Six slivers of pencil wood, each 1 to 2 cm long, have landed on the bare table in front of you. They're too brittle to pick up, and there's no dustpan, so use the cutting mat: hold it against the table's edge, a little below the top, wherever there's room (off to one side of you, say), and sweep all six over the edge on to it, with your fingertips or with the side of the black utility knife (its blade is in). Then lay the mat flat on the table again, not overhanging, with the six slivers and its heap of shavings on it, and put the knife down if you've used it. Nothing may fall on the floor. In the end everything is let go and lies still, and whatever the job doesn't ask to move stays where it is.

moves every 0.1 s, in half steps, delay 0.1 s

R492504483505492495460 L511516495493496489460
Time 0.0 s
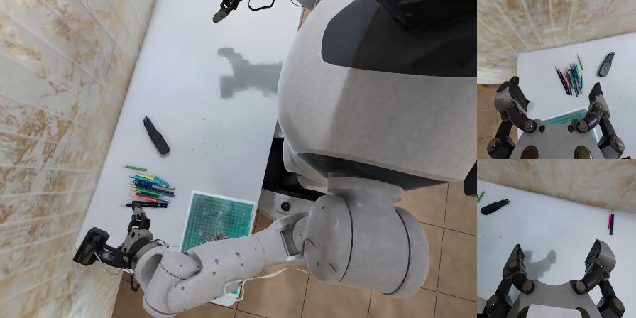C581 R480662396418557495495500600121e597651363 L424661231429560537544497590120e540654224

R484506467510486489460 L521532491486492477460
R477504454513480487462 L527538492483492471460
R474504451515478486482 L527538492483492471460e490492459
R472504449517476486493 L526540490482490469463e490488447
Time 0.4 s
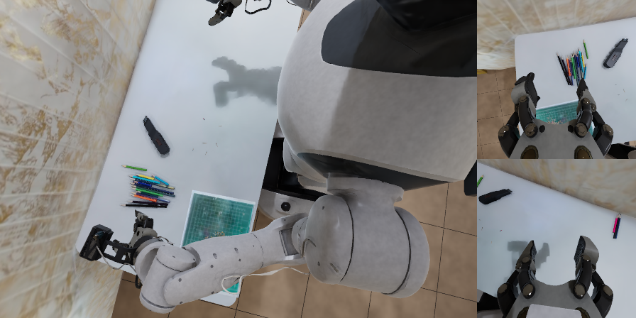C581 R477664389424564491484494599074e594652368 L429668229438574527537498593069e538654222

R472504449515476486500 L532546486480492468479
R472504449516478488500e463488570 L529544491482492469493
R474506451517478486500e459482578 L526542490482490469500e467428341
R476508452519476483500 L533548482478494466500e450404339
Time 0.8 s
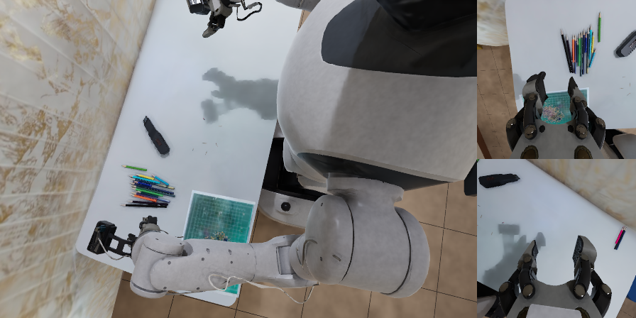C581 R472666379432573488468486594071e586651379 L435676227455589513528500596040e534648208

R473506453517476486500 L536550477475496465500
R472504451515476486500e432476567 L531546482478492468500
R472504451515478486500e428468568 L531546482479488472500e432420448
R474508459519478485500 L530546481483482479500
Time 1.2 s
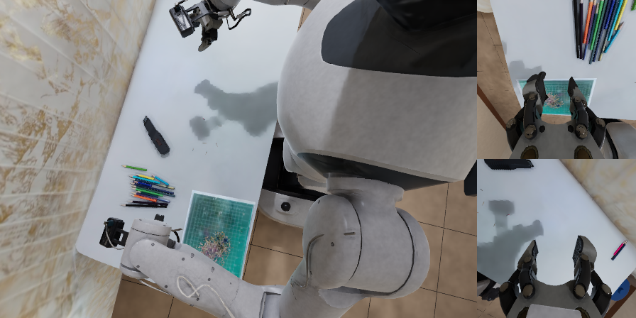C581 R467667368444581485451481585071e573648391 L443686224478598498522507597040e523632185

R473506455517478486500 L528544479486478485500
R472504451515478486500e411456548 L530546487490472492500e486484493
R471504453515478486500e404432562 L528546487492468500500e497492495
R471504464520476487500 L526544488495468505500
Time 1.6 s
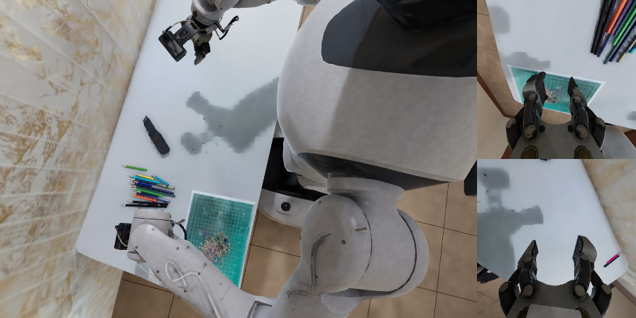C581 R463670357456589486436480574071e556641399 L448695221488598486503514599040e518625182

R471502464520478487500 L528542487496466509500
R472504457517478486500e397424518 L527544492498468509500
R468502460520478487500 L525546494498470509500
R467500463520478487500 L516544496499482504500
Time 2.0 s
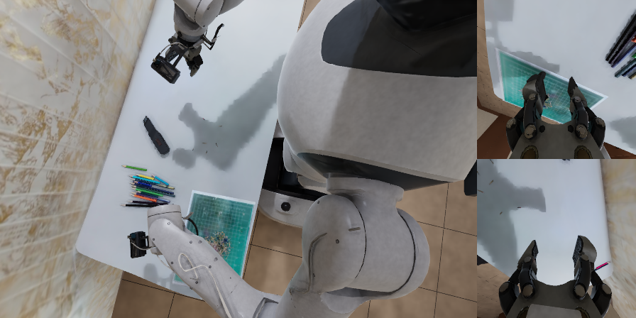C581 R458672348468594491423480560071e537628404 L453704218485597480477516596040e522628182

R469500456516480488500 L510540500
R478498474511488495500 L502522500
R482498475509488494500 L502514501
R486504475508488492500e454462478 L500510500
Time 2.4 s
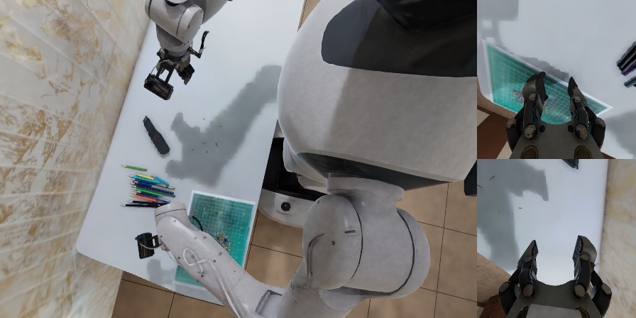C581 R454673341476597496415481549071e522619401 L454710218485597479472516595040e524632185

R484500475509490494500 L502510500
R487500480507490496500 L502508501
R491500488503494497500 L502506501
R493502489503496497500e478466493 L502504501e510512508
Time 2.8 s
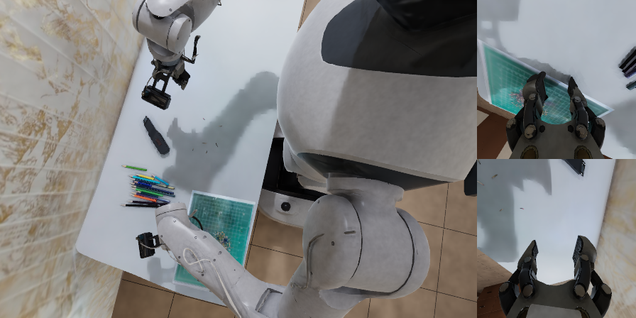C581 R452673337481598499411483542071e515613397 L454711218485597479472516595040e525632185

R494502491503496497500e476458493 Le510512508
R490498494506494499500
R490498492505494497500
R493500487503494497500
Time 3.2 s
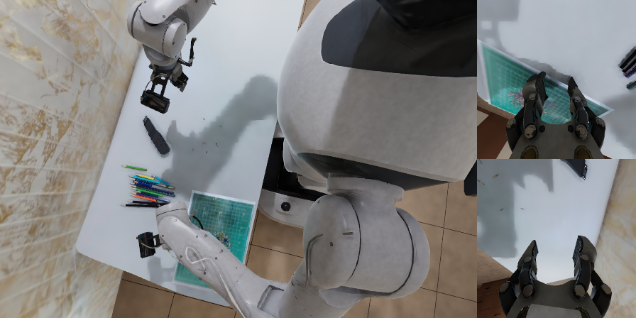C581 R450674335483599501409484538071e511608395 L454712218485597479472516595040e526634186

R495500489503496497500e479462489
R499502494e485464495
R493496504
R496498501
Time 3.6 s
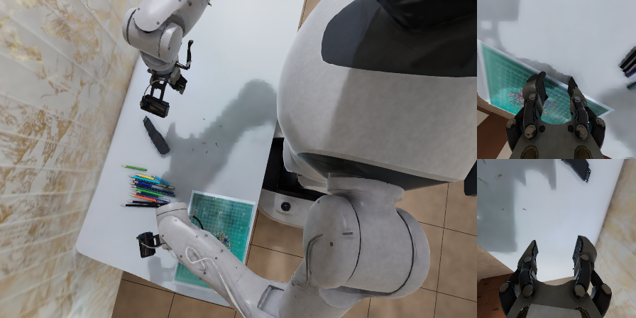C581 R450674333485599502408486536071e508604393 L454712218485597479472516595040e526634186

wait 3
L500502500
L500506500
L500506498
L500504498
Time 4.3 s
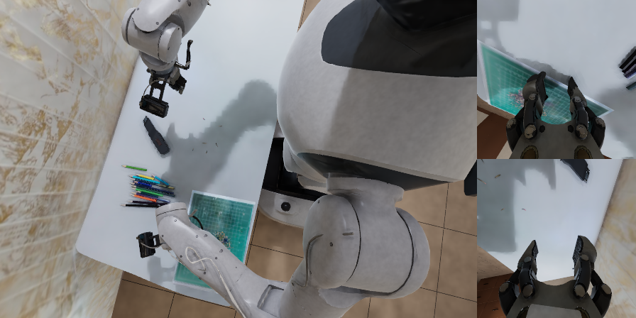C581 R450674333485599503408485536071e508604393 L454712218485597480472516595039e526634187

L501504498
L501504498
L501504498
L501504498
L501504498
L502504500
R493510487500488502500 L512504497
R485522473500478502500 L521504495
R483530461500472500500 L531504493
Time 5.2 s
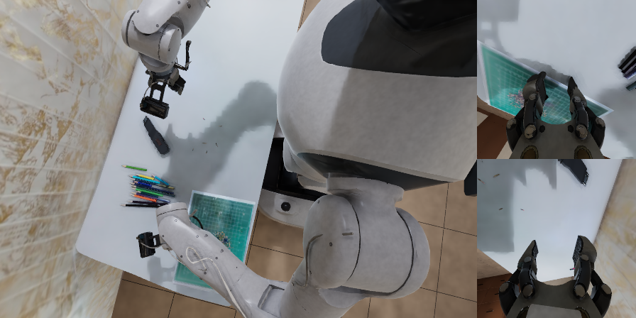C581 R448675332484599502406484530071e507604391 L455712218484597480472516595039e526634186

R484532457500468500500e475482465 L533504492
R483532455500468502500e475478463 L537504491
R477528462505466503500 L543504490e541502492
R478530460502466501500 L546506487e546504495
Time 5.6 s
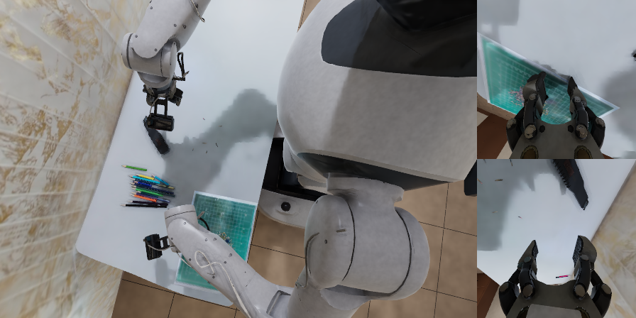C581 R444681323483598498402483507071e503602385 L460712216484596479472516595039e531633184

R479532456500468502500 L547506491
R481534455500468502500 L547506489
R483534455502468500500 L549506489
R484534457502468500500 L547506489
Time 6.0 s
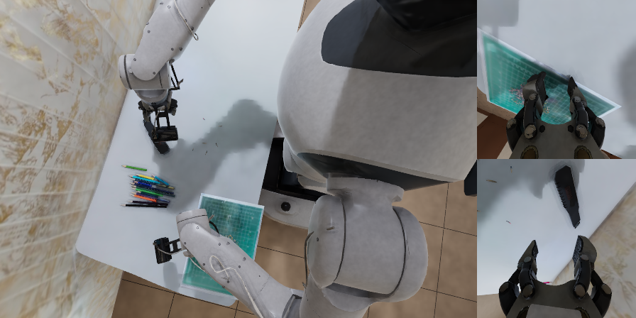C581 R439687314482598495403481483071e500604377 L466711214483596479472516595039e538632182

R500500500500500500500 L500500500500500500500
R500500500500500500500 L500500500
R493502496500490502500 L500498498
R498504492 L510500500
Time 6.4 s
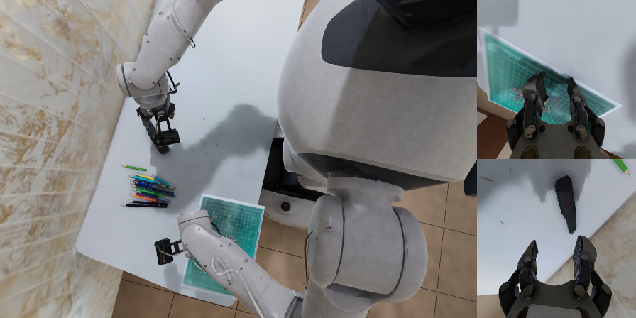C581 R437689312481598494405480474071e499605373 L468711213484596479472516595039e539632181

R503504497
R504504499
R504502499
R500508492500496498500 L497494503501498498500
R497512486500492498500 L495488503
R495516479500488500500 L483490506502496491500
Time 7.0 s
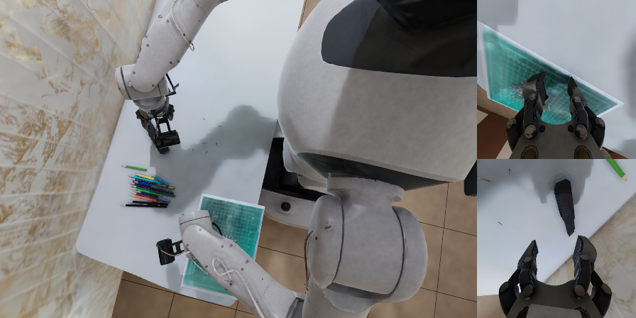C581 R437689311481598494406480471071e498605371 L469711214485597480472516595039e538631181

R494518475500484500500 L478498509504492483500
R496520474500484498500e490488467 L471502507505492486500
R496520474500486500500e490482465 L477504507504496491500
R489516480502484501500 L491508504501498494500
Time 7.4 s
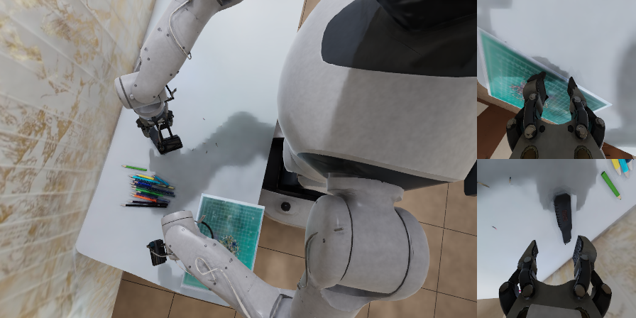C581 R436693305483598491410481461071e497605366 L465710215495598482469516594039e531632183

R489516478502484501500 L495508503
R491516478500486500500 L502508500
R498520474500486498500e495488460 L504506499
R498516482500490500500e494482464 L510504498
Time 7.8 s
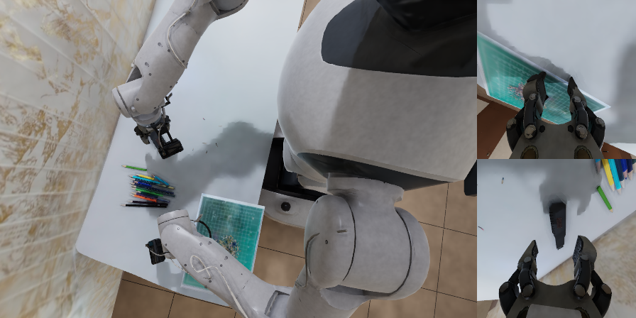C581 R433696301483598489415480452071e496604359 L465712215497598482469516593039e530633184

R492508492503490503500 L513502495
R495502495 L519502493
L521502493
Re497484488 L523502495e510486483
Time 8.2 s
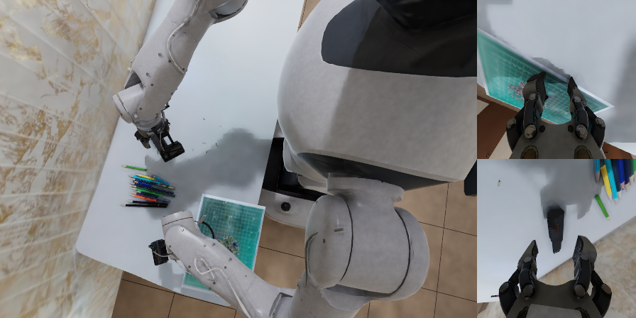C581 R432698299483598489418479447071e495602355 L467712214497598482469516594039e532632183

Re497480486 L523502495e510484483
R497498505 L525502492
L525504492
L518504496
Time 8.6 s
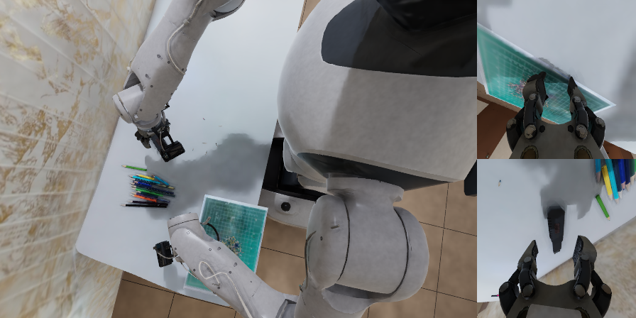C581 R432698299483598489418480447071e495599353 L470711213496598482469516594039e534630180

L516504496
Re497484488 L518504496
Re497482486 L519504495
R497498505 L514504497
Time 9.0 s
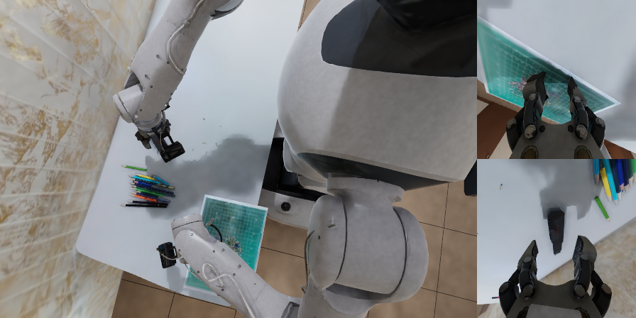C581 R433698299483598488417480448071e494598353 L472711213496598482469516594039e536629180

L514504497
L516504496
L516504496
L510504498
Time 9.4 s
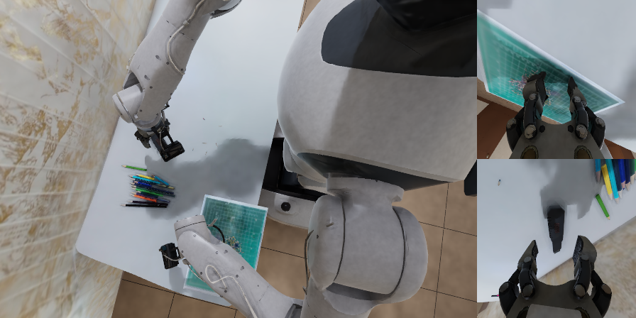C581 R432698299483598489418480447071e494597352 L474711212496598482469516594039e537629179

Re500492490 L506504499
Re500492490 L506504499
L506504499
L506504499
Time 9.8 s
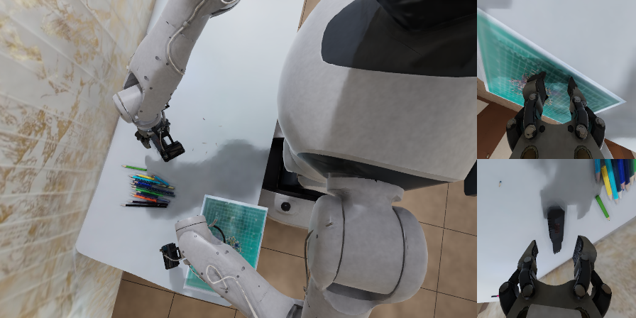C581 R433698299483598489418480447071e494596351 L475711212496598482469516594039e538628179

L506504499
L506504499
L506504499
R498520499500500500495 L504484499
R493540497500500500495 L502462500
R498556499501502498495 L498448490501502514500
R500560500 L501446479504502526500
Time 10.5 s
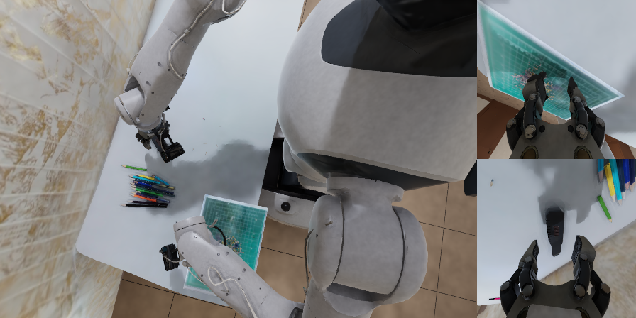C581 R431703299483598489418479447066e495599349 L475706212496598482469516594039e540627177

R502548500500500500492 L521464468503502530500
R504534499500500500493 L526478461502500536500
R507518504499500496483 L536486461504500536500e663498548
R512508507499500496486 L536486459506498534500e662494569
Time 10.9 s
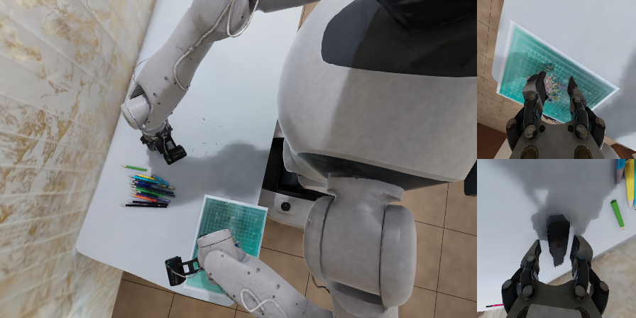C581 R432711298484598489418480447056e497606344 L476699206470594485469505595039e561622177

R522504515497500486488 L535486457506496536500
R534504523492500475495 L533486457504498536500
R536502533487500472500 L535488455504496536500
R542504537482500469500 L532486451506494536500
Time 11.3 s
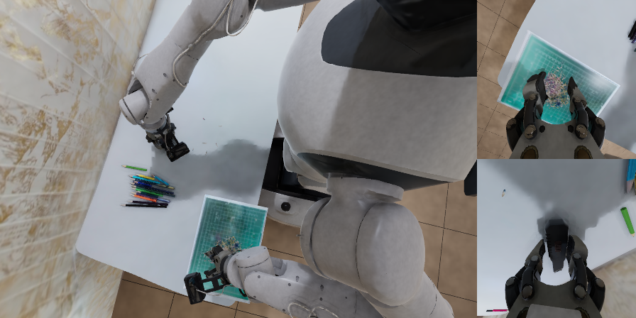C581 R438711300497599483416488446042e497607346 L481695198444582490471492595039e589618191

R540504538481500470500 L537490446508492533500
R535506535481500472500 L534490443510490533500
R525508527488500482460 L533492441513488530500
R515508521496502491460 L531492439515486529500
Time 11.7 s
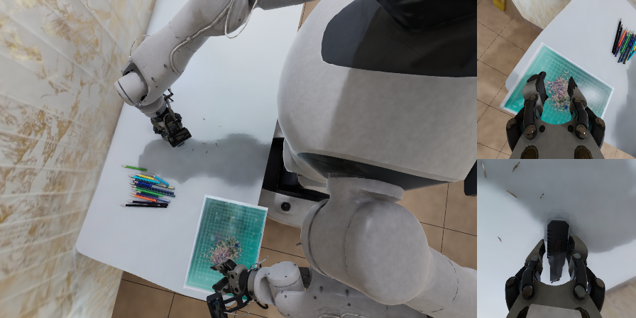C581 R446711305517594469416498446039e497609349 L485692189424565493471477593039e601611202

R511504510499500494465 L529494438516484525500
R504506509501500498465 L527496438518482523500
R507490504502504500465 L521494440522482522500e502516524
R511474502500508500490e484444537 L521496440523480519500e498520519
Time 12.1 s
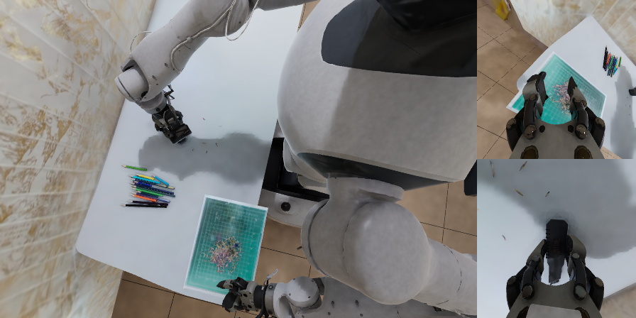C581 R448711306520593468416499447036e497609351 L490690178414550493468458585039e604611208

R526476496498522499490e486436555 L522498444525480519500
R531490503504532501490 L523500451527480520500
R544496496501536498490 L528506461529480518500
R545494489500536498490 L530510468529482518500
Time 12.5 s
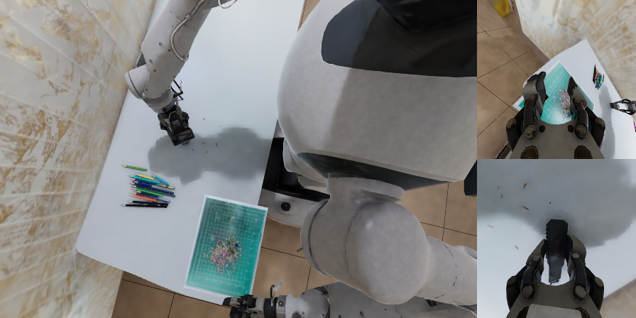C581 R453708305513593465407499463036e495599360 L495689169408539490465437570039e603614210

R545496489500536498490 L534514480530484515500
R545496489500534498490 L537518489530484515500
R545496489500534498490 L539524501532484515500
R545496489500536498490 L543528508534484515500
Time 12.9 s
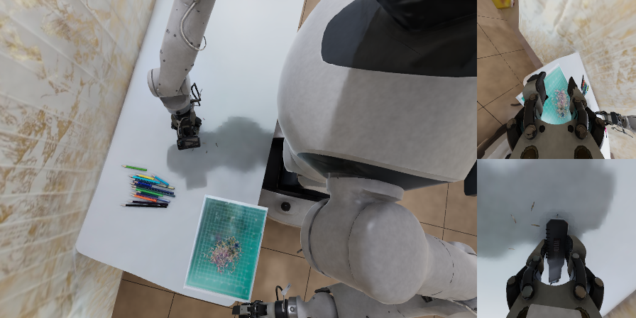C581 R461708302503593463401499490036e496595369 L501691165405529486468419550039e603616212

R545496489500536498490 L545530516534486515500
R544496488500536498490e513514538 L544532522534488513500
R544498486498534499490e515520536 L545534526534488513500e498518525
R549500482497536497490 L545532526532488513500e497522530
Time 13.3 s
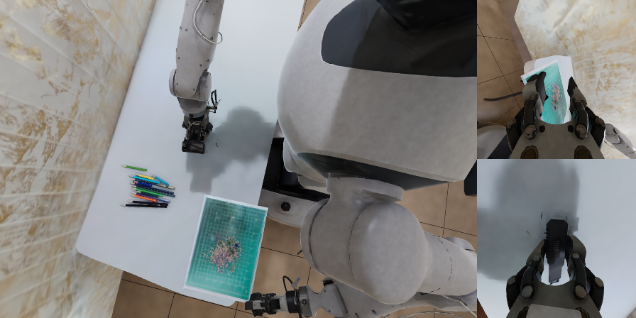C581 R468708300492593464402498517036e498595376 L510696169404523484474407525039e603618214

R550500486500536498490 L544534521532486513500
R550498484498534499490 L542534521532486515500
R550500484497534497490 L531546517522480513500e480546546
R548502485499536496490 L519556510511472512500e467566567
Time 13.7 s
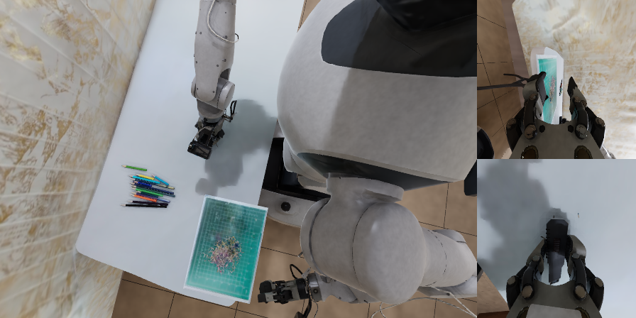C581 R477707297482593467410498543036e500599379 L519702173404516478483401501039e601623219

R548500485499536496490e514546509 L504552501505468513500
R550500484500536498490e516552507 L499548496500470510500
R549502482497536497490 L497528497499482506500e460544550
R549502480497532497490 L498510500500494502500e479522532
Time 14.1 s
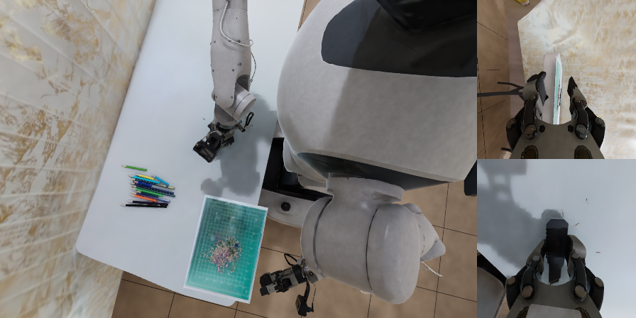C581 R485707296474593474425498567036e502607380 L520712174409510461491401496039e594634229

R532500486498520499490 L501500496
R530502487498516499490
R524504490500520498490
R528504487499516496490
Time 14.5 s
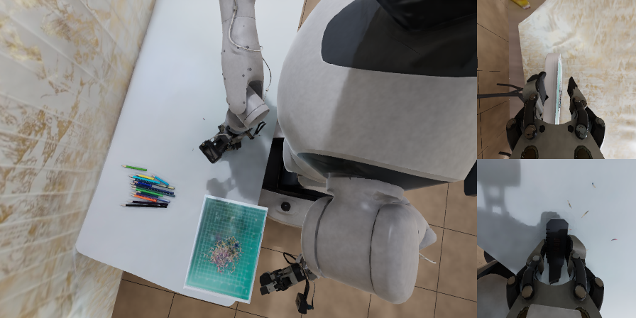C581 R490708294470593478438498579036e504614379 L521713173409510459491400496039e592636233

R520502489498510499490 Le490510517
R513506493 Le488510519
R505512497 L499498496
R502514500
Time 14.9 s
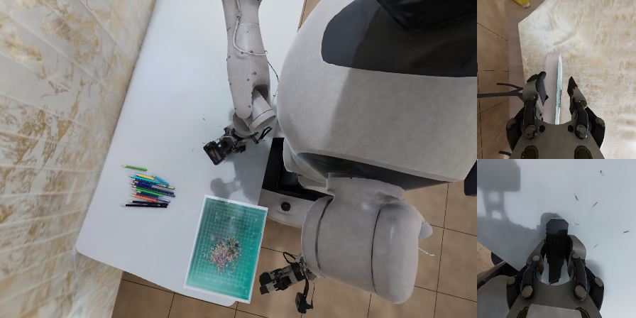C581 R494709292469593479443500582036e506618378 L520713174409510459491401496039e591637236

R502514500500502500490
R502510500
R502508500500502500514
R500508500 Le491508512
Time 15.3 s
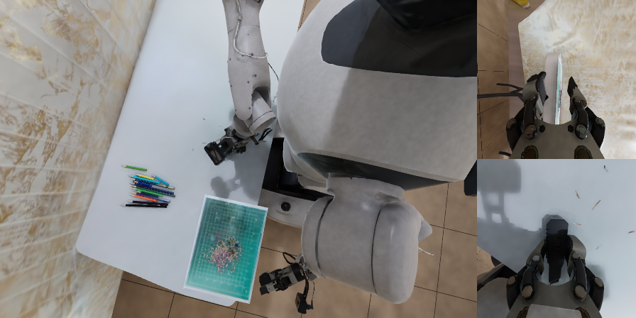C581 R494711292469593479444500583036e506620378 L520713173409510459491400496039e590637236

R500506500 Le491508512
R500504500500500498492
R500502500500500498490
R500502502500500500494
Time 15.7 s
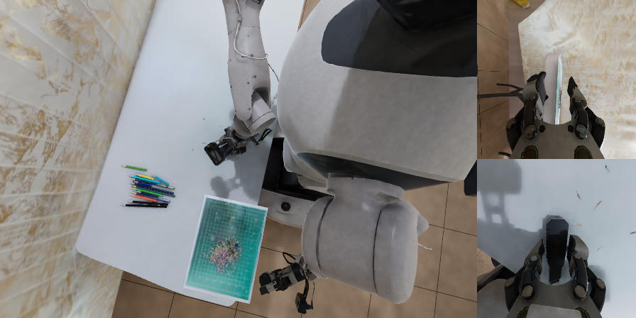C581 R494711292469593479444500583043e506620378 L520713173409510459491400496039e589638237

hold
hold
R490500511 L485500497497502505500
R480500519 L470498495496502509500
R469500536 L463498492496502511482
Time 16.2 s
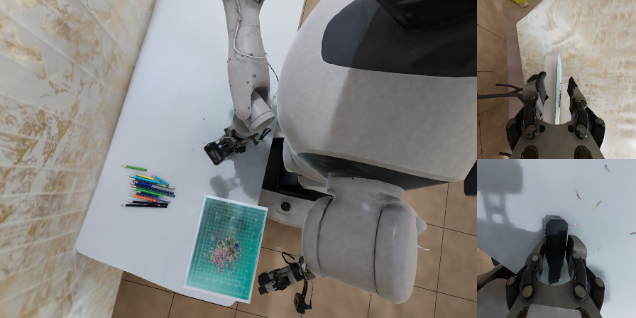C581 R493711293470593479443500582039e507620379 L518712173409507460493400497039e588639237

R466502547 L464500496496502509482
R463502554 L467502500497500507489e469522507
R465502553 L471500501
R463502554 L478500503499498504500
